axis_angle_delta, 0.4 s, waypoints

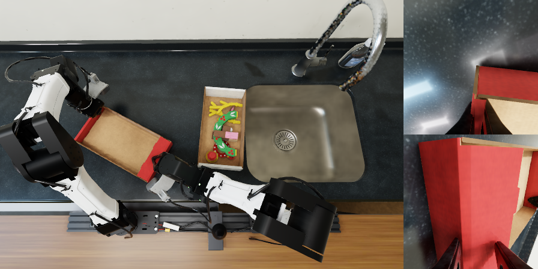R 195 151 49, 35 68 -65, 29 58 76, 30. L 383 398 32, 0 3 -100, -47 -88 -2, 8. Camera 90 1 780, 26 1 -96, 0 -100 -1

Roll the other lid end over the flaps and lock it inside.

right position: 0.3 0.6 -0.5; rotation: -0.90 0.44 0.00 12.0; gripper: 3.0
left position: 0.0 0.0 0.0; rotation: 0.54 0.61 -0.58 0.4; gripper: 0.0
